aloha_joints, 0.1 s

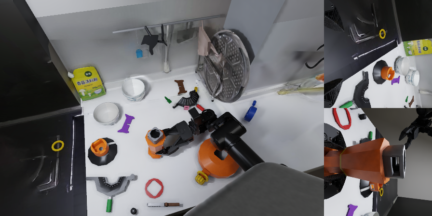R joints -25 -16 24 -75 -9 0 81, 426 33 55, -13 96 -25, 99 13 -1, 46. L joints 33 8 60 -141 1 45 -76, 270 442 124, 75 -30 -58, -38 -92 -1, 92. Camera 143 81 766, 54 -15 -83, -26 -97 0
[0.582, 0.141, 1.049, -2.462, 0.023, 0.793, -1.323, 1.00, -0.431, -0.284, 0.418, -1.307, -0.148, -0.002, 1.407, 0.50]

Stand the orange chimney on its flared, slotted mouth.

[0.582, 0.141, 1.049, -2.462, 0.023, 0.793, -1.323, 1.00, -0.437, -0.283, 0.428, -1.278, -0.147, -0.022, 1.402, 0.00]
